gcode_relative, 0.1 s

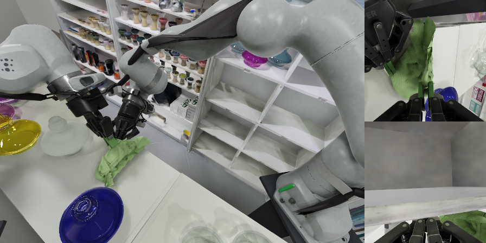R 269 115 14, -82 41 -40, -44 -90 0, 0. L 230 110 89, -46 -42 -78, -55 -56 62, 9. Camera -112 2 538, 65 -21 -72, -20 -97 10

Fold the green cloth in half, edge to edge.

T2 G91 G1 X1.4 Y1.9 Z-3.7 A0.1 B0.1 C0.1 S0.0
